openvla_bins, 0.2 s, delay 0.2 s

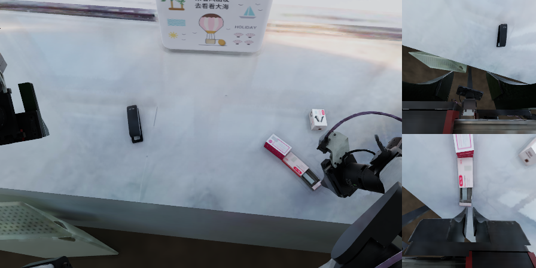R 335 125 761, -36 0 93, 77 -57 30, 13. L -361 -1 571, -11 -8 99, 98 -18 10, 86. Camera 770, 0 -47 -88

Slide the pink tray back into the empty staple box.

129 135 138 118 132 133 29 128 128 128 128 128 128 255
